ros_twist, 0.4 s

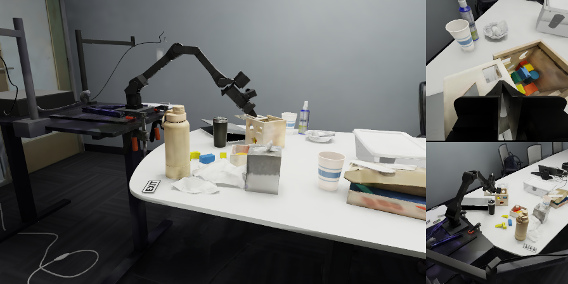R 570 203 143, 64 31 -70, 44 -90 0, 0. Camera 827 -1191 421, -31 91 -29, 95 33 0

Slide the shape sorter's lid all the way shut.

twist: {linear: {x: 0.067, y: -0.056, z: 0.008}, angular: {x: 0.00, y: 0.00, z: 0.00}}
gripper: {position: 0.000}
